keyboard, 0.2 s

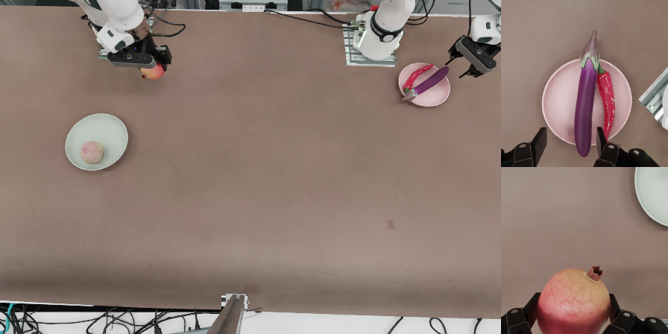R -319 824 619, -1 100 4, -100 -1 6, 78. L 701 865 645, -7 99 9, -63 -11 77, 60. Camera 1034, 0 95 32, 100 0 0

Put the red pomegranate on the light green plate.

R> a24 f5 s13 x40
